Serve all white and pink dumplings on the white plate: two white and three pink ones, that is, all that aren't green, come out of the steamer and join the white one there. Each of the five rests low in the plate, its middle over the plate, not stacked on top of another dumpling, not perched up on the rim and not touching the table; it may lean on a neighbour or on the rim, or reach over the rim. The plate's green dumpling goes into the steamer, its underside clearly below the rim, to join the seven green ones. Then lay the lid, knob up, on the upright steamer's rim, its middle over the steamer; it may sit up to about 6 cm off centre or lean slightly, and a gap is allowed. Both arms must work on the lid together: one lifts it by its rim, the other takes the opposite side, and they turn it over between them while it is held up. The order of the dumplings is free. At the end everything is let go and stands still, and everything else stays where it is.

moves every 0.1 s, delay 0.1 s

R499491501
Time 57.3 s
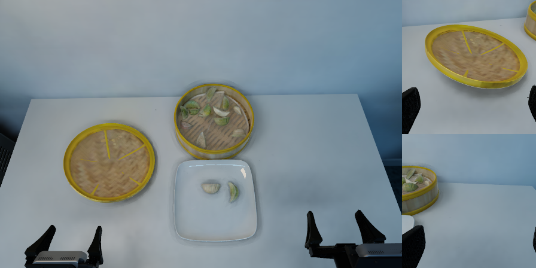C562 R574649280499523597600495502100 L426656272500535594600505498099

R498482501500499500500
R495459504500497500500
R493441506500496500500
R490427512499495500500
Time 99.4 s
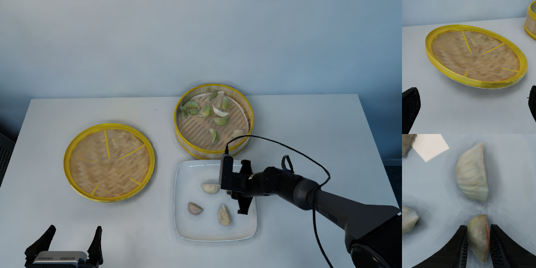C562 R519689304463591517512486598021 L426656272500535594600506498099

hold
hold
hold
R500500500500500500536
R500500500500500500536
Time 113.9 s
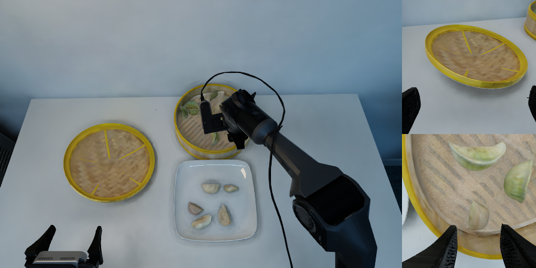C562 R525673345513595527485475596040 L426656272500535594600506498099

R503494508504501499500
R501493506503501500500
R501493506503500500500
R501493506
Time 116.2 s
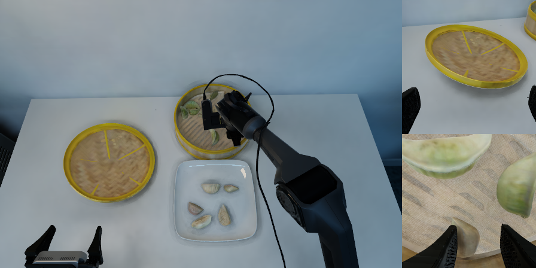C562 R526684352517595525493476597040 L426656272500535594600506498099

R503508496497502500500
R504508496496502500500
R503507496497501500500
R503507497
R502506497
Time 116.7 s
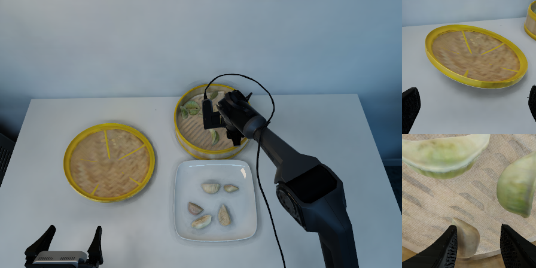C562 R526684352516596524495477597040 L426656272500535594600506498099

R502506497
R502505497
R502505497
R502505498
R502505498
R502504498
R502504498
R502504498
R501504498499500499495
R501504498499500499495
R502503499499500499492
R501503500499500499492
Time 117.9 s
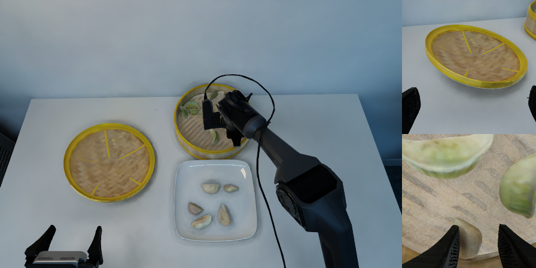C562 R526684351516596523495478597033 L426656272500535594600506498099

R501503501500500499492
R501502502501500499492
R501502503501500500492
R502502503501500499492
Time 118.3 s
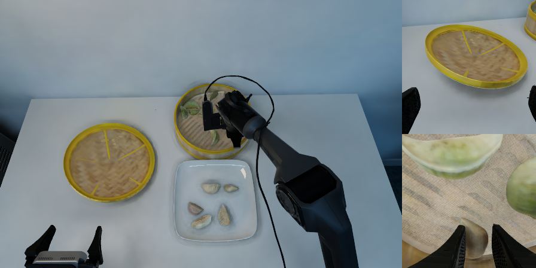C562 R526684350517596521495479598023 L426656272500535594600506498099

R502501504501500499492
R501501504501500500492
R501501505502499500493
R501502504502499500494
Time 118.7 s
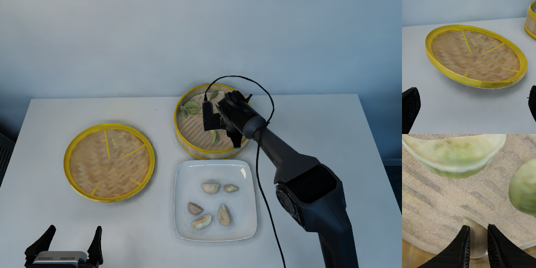C562 R526684350517596521495480598016 L426656272500535594600506498099

R501501504501500500495
R501501504501500500495
R501501504501500500506
R501501504
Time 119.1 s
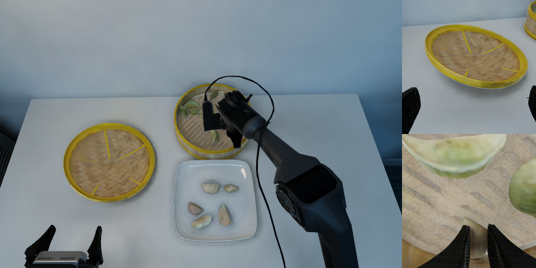C562 R526684350517596521495480598016 L426656272500535594600506498099

R501501504
R501501505
R501501504
R501501504
R501501504
R501501504
R496498506503500500500
R491495507504500501500
R487487507507499502500
R484479508509499503500
R484477508510499504500
R484474508511498504500
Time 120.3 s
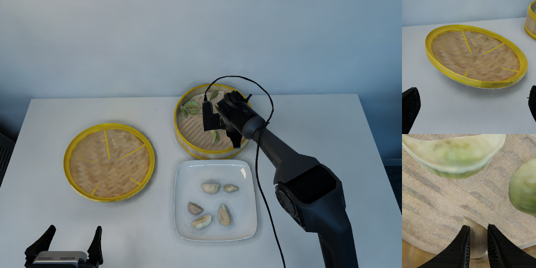C562 R526684350518596521496479598016 L426656272500535594600506498099

R485474508510498504500
R485475508509498504500
R486476509508498504500
R488476509508498504500
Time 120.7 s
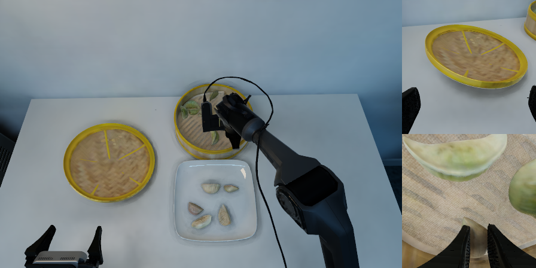C562 R525684349518596523496477597016 L426656272500535594600506498099

R488476509508498504500
R488476509508498504500
R490479508507499503500
R494486506505499502500
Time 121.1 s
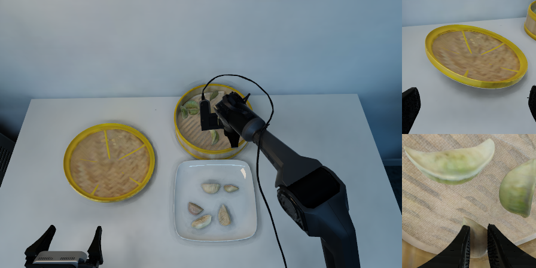C562 R523681350515595527495474596016 L426656272500535594600506498099

R498492505
R500496503
R500498502
hold
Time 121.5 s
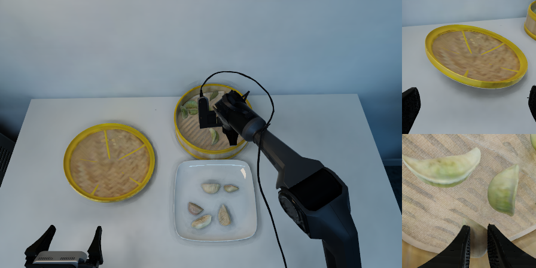C562 R522679351513594530495470595016 L426656272500535594600506498099

hold
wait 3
R500492496
R499483493499499499500
R497471479498497499500
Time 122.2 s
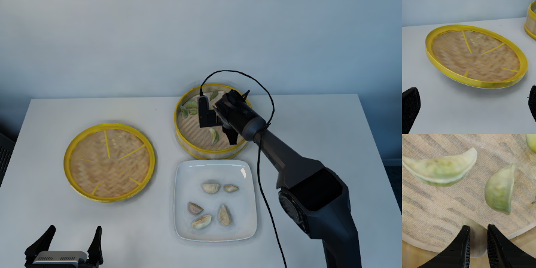C562 R522677352513594531495470595016 L426656272500535594600506498099

R495463465498494498500
R494472444496491498500
R495486429495490497500
R496499421495490497500
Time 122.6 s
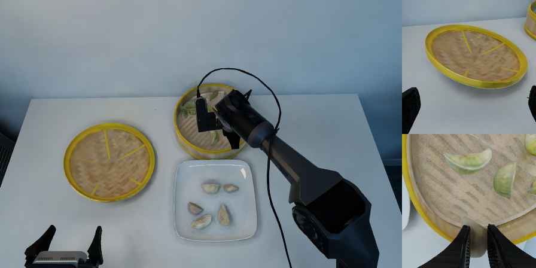C562 R521666340512594531489471595016 L426656272500535594600506498099

R495504421496490498500
R496505422497490499500
R496504422497490499500
R497507425497491499500
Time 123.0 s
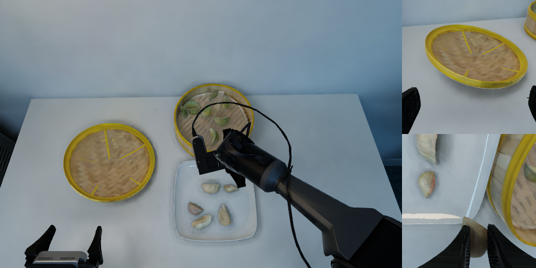C562 R520665310511595528475476594016 L426656272500535594600506498099

R497510429497491498500
R500525448498493498500
R502538464498494498500
R504547485498496499500
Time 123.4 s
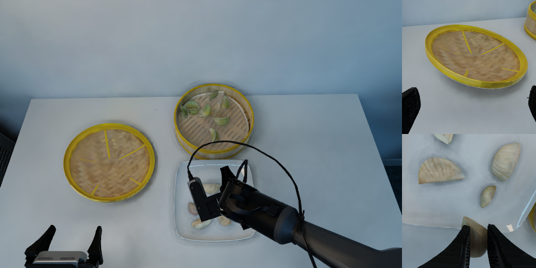C562 R520669292510596527466478591016 L426656272500535594600506498099

R504550499499497499500
R504546505
R505540506
R506530504498500499500
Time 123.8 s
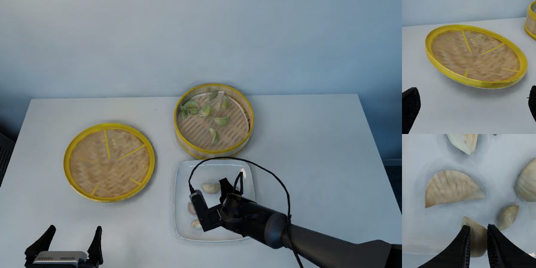C562 R520682290509596527462478590016 L426656272500535594600506498099

R506524502
R506517500
R506512498
R506509497
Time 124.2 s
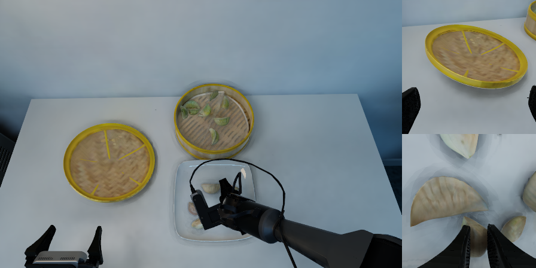C562 R520687292508596527462477590016 L426656272500535594600506498099

R506509497
R506508497
R506508497
R505507497
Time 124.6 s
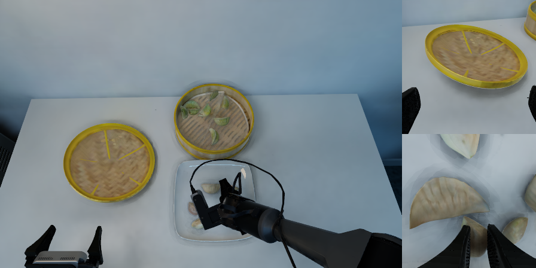C562 R521688292508596527462478590016 L426656272500535594600506498099

R503504498
R502502499
hold
hold
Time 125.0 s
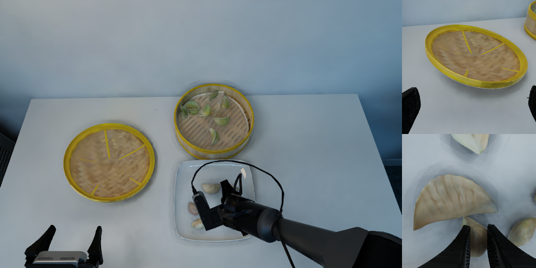C562 R522689291510596526462480590016 L426656272500535594600506498099

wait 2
R500500500500499500521 L500491501500500500460
R500500500500499500521 L501483503499500500460
R500500500500499500513 L501461507498499499460
L502443511498499499460
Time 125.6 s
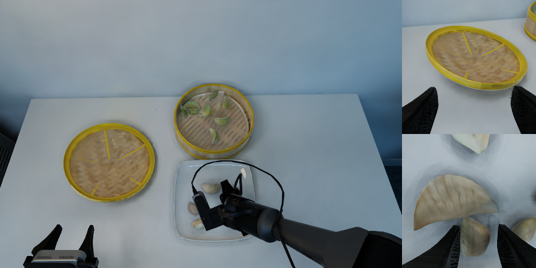C562 R522689291510596526462480590035 L426653272500536593600505498060

R500492501502500502500 L502431519496499499460
R499484501504500504500 L502427526494499499463
R494464500508501511500 L502431536492498499479
R488446500511502518500 L501435544490498498500
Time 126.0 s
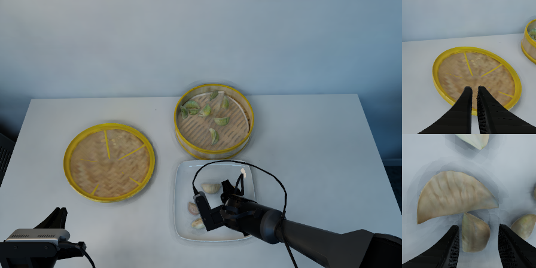C562 R522686291506596528463476590036 L427628280500541591600505498000

R469438496510508529500 L500448555487497498500
R453437492506512538500 L498458563484497499500
R437448488498516542500 L496478571481497499500
R427456487493518544500 L495493574480497499500
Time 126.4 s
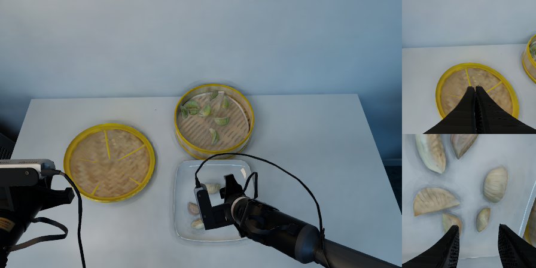C562 R513669291483592536480461590036 L426614298498553585600503500000

R421465488487520543500 L493515573478497499500
R419470490484522542500 L492529569477496498500
R420476493480523540500 L490544561476496498500
R423480495478524538500 L490551555476496498500
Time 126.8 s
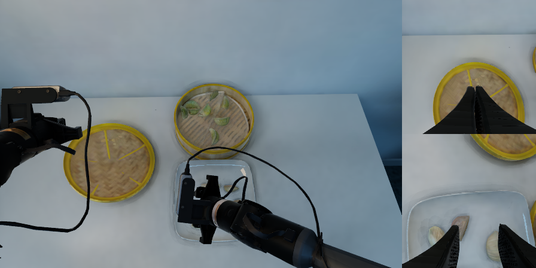C562 R487659286449580531520477595036 L423622325497575566600501503000

R428482498477525536500 L489560545476497499500
R432483500476526535500 L489566538477497499500
R437485503475527534500 L489571529477496498500
R442486506475528533500 L489573523477496498500
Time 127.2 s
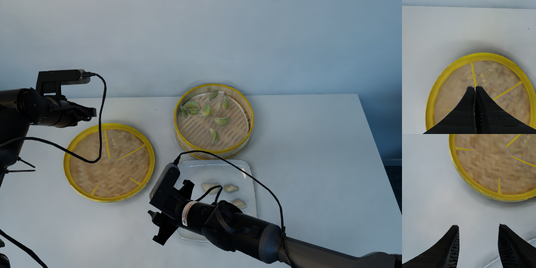C562 R468657285433569528547509588036 L420641338498589546600500506000

R449488509475529531500 L491573514481497499500
R454489511475530530500 L493573508486498499500
R461492512476531530500 L495564504492498500500
R466494513476531529500 L496556505
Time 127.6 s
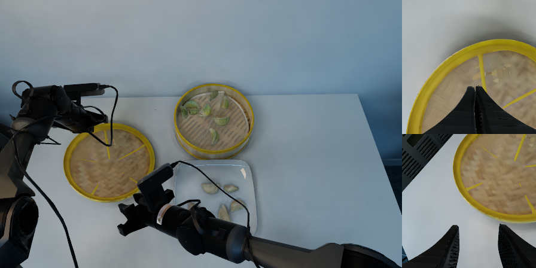C562 R453657287424555535563548561036 L418667342498597526600499509000

R473499514476532528500 L494547504
R478501515476533527500 L493541504
R485506514477534526500 L491534503
R490509514477535525500 L490530503
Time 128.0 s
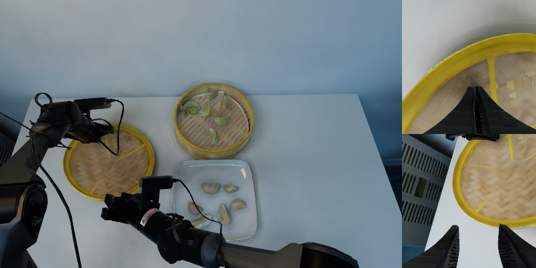C562 R445659292426546549561577520036 L416683342498597524600500510000

R496513512478535524500 L491523502
R501516510479535523500 L493517502
R504514506483531519500 L496509501
R505511503487526516500 L498507501
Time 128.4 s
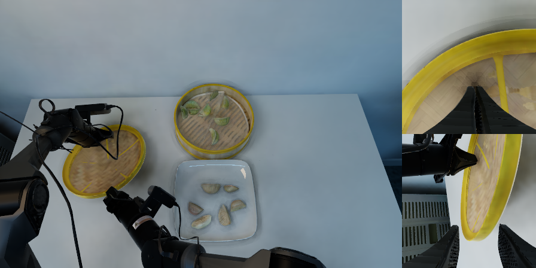C562 R444667296440545567538589475036 L414689343497597525600500510000

R503505501492517511500 L498507500
R501500500495511507500 L498507499
R499497499497505504500 L498507499
R498495499499502503500 L498507499
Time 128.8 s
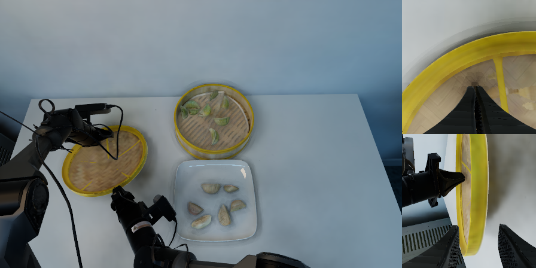C562 R446670296448545572527589463036 L414689343497597525600500510000

R497495498 L498507499
R497495498 L499507498
R497495498 L499506498
R497495498 L499506498
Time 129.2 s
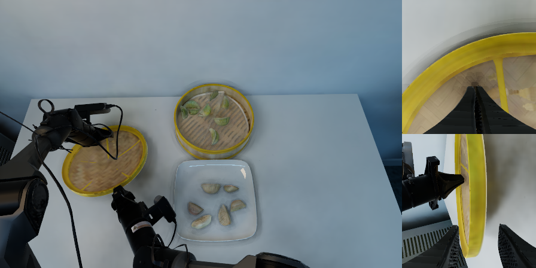C562 R446670296448546572525589462036 L413689343498597526600500510000

R497496499 L499506498
R498496500 L499506498
R499497500 L499506498
L499506498
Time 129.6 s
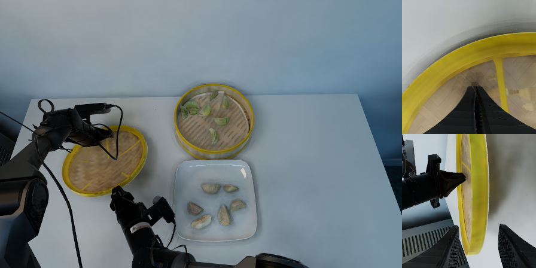C562 R446669296448545572525589462036 L413689343498597526600500510000

L499506498
R495504507500500501512 L499506498
R491508514499500502512 L499506498
R488514519498500502507 L499506498
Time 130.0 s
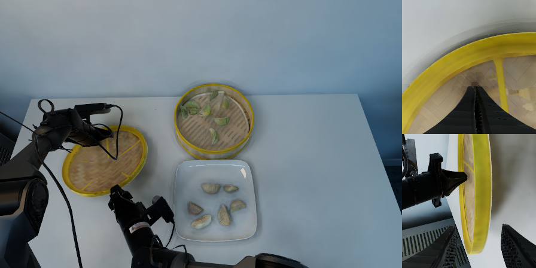C562 R444669297447543573523590463047 L413689343498597526600500510000

R488519523 L499506498
R490519520 L499506498
R492516515498499500500 L499506498
R496511508 L499506498
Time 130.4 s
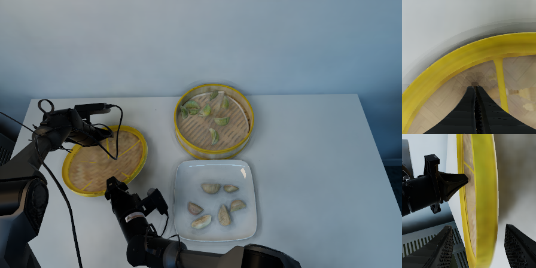C562 R440673303447544573521590462048 L413689343498597526600500510000

R498508504 L499506498
R499506502 L499506498
R500505501 L499506498
R500506501 L499506498
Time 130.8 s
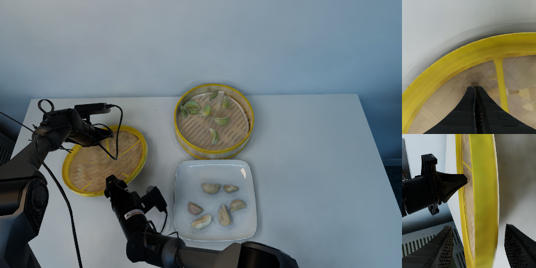C562 R440674304446543572522590462048 L413689343498597526600500510000

R500506501 L499506498
R500505501 L499506498
R501503501 L499506498
L499506498
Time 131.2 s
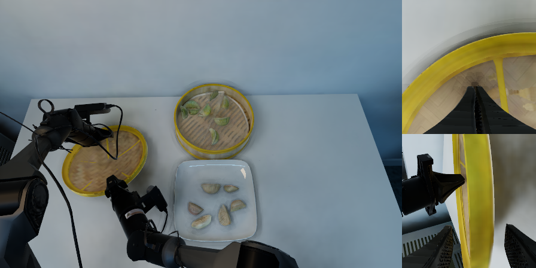C562 R440675304446545572522589461048 L413689343498597526600500510000

L499506498
L499506498
L499506498
R500500500500500500460 L499506498
R500500500500500500460 L499506498
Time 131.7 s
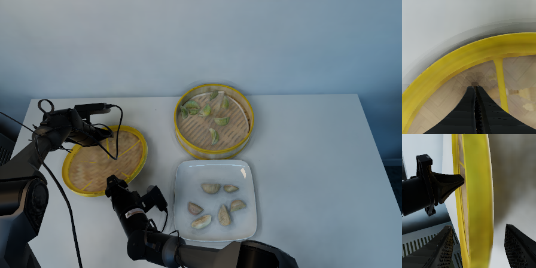C562 R440675304446545571522589461041 L413689343498597526600500510000

R500500499500500500466 L499506498
R500499500500500500483 L499506498
R500498500500500500484 L499506497
R500498500500500500484 L500506497
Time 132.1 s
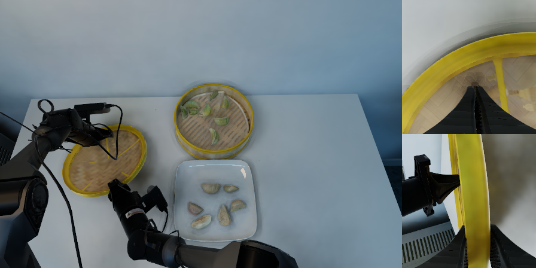C562 R440676304446545571522589460018 L413689343498597526600500510000

L499506497
L499506497
L499506497
L499506497
L499506497
L500506497
L500506497
L500506497
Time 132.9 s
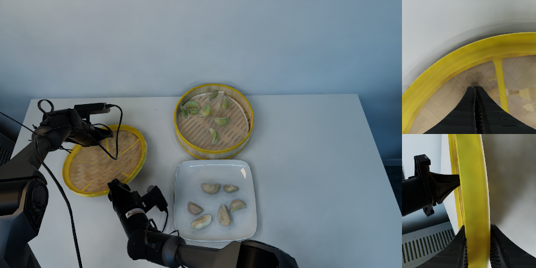C562 R440675304446545571523589460018 L413689343498597526599500510000

L500496496499501500530
L501485495500502499530
R502489498502499501490 L502463492501503499521
R505478497503497501490 L504442489502504499500
R517460493507491501490 L507420489504505499500
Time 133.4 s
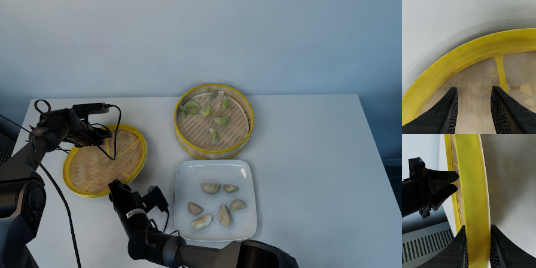C562 R441676303446547570525588460017 L413683342499596527600499508029

R527443490510485502490 L508411489505505499500
R542444490513480503490 L508407490506506499500
R551453491515478503490 L508406490506506499500
R556465491515477503490 L513412481506507499500
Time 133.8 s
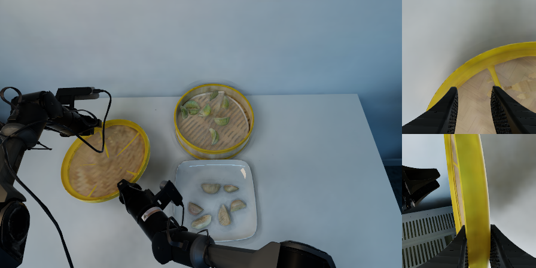C562 R451663300435541564530591472017 L415661340501595531600498503029

R556471489515476502490 L517417472506507499500
R555470487516475503490 L527436456507509499500
R554467487516475505490 L536451444509511498500
R553465486516474506490 L543469434510512498500
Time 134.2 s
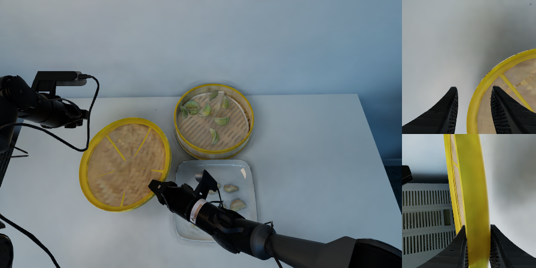C562 R475656298419535548537593495017 L421637329504593538600498495029

R553465483515473506490 L546480432510513498500
R550468481514474506490 L541485440511511498500
R547471480512475505490 L536486448510510498500
R534477482509480504490 L527488462508507498500
